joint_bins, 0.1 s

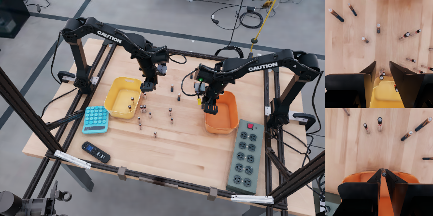R joints 2 91 64 -47 -1 -3, -18 -126 98, -3 27 -96, 99 11 0, 9. L joints 6 95 70 -49 0 4, 35 108 106, 2 -26 -96, -100 -3 -1, 30. Camera -666 -84 993, 54 12 -83, 22 -98 0

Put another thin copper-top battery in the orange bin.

128 120 121 126 127 126 0 136 146 148 125 130 135 95
